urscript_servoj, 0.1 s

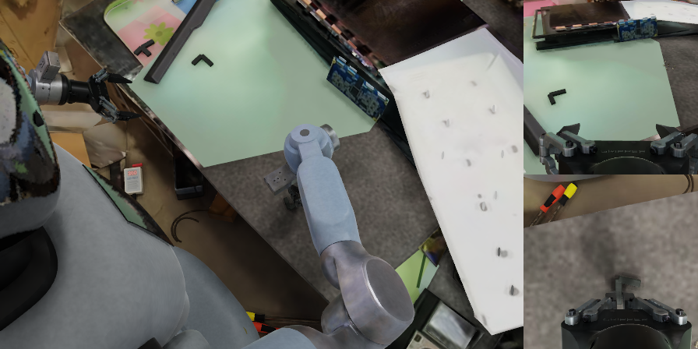R joints -9 83 -56 60 -44 22 -67, 441 32 13, 0 0 -100, 15 99 0, 9. L joints 84 -81 -84 -95 9 8 74, 288 463 150, 75 -29 -60, -36 -93 0, 103. Camera 105 -222 1100, 27 31 -91, 76 -65 0
servoj([-0.1540, 1.4448, -0.9789, 1.0466, -0.7638, 0.3799, -1.1660]) # right
rq_move(232) # right
servoj([1.4700, -1.4153, -1.4700, -1.6605, 0.1615, 0.1348, 1.2910]) # left
rq_move(0) # left

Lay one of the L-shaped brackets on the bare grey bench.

servoj([-0.1540, 1.4467, -0.9808, 1.0473, -0.7660, 0.3843, -1.1652]) # right
rq_move(200) # right
